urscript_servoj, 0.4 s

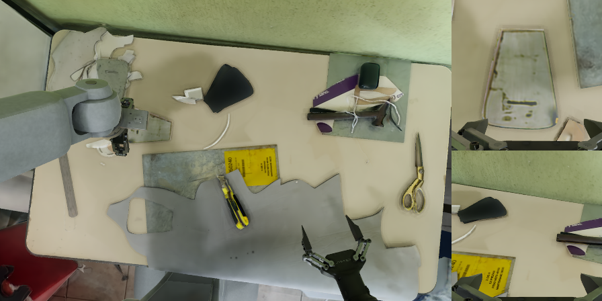R joints -121 73 70 136 20 -32 -38, 302 -323 197, 78 26 -57, 30 -95 -2, 102. L joints 143 69 -62 -84 -62 32 35, 482 177 66, -1 6 -100, -100 1 1, 102. Camera 406 -91 914, 5 1 -100, 9 -100 0
servoj([-2.1060, 1.2655, 1.2225, 2.3655, 0.3552, -0.5540, -0.6714]) # right
rq_move(0) # right
servoj([2.4954, 1.2067, -1.0774, -1.4741, -1.0859, 0.5586, 0.6078]) # left
rq_move(0) # left

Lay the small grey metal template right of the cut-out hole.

servoj([2.5005, 1.2674, -1.0388, -1.4317, -1.1033, 0.5340, 0.6022]) # left
